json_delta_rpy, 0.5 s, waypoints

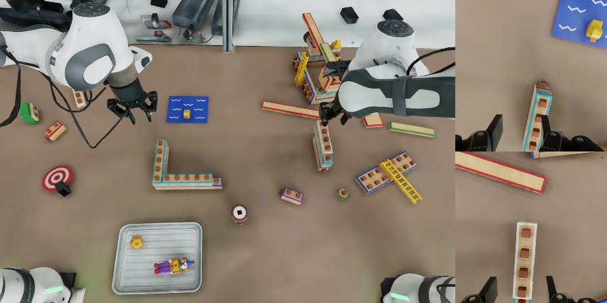R 499 -332 164, 1 0 -100, 14 -99 0, 55. L 484 266 185, -8 -4 -100, 23 -97 2, 44. Camera 11 -1 904, 45 0 -89, 2 -100 1

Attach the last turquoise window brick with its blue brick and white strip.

{"right": {"position": {"x": 12.7, "y": 2.9, "z": -39.2}, "rotation": {"roll": -0.2, "pitch": 0.4, "yaw": -6.1}}, "left": {"position": {"x": 57.7, "y": 33.0, "z": 59.5}, "rotation": {"roll": 1.9, "pitch": -4.4, "yaw": 6.8}, "grip": 0.50}}
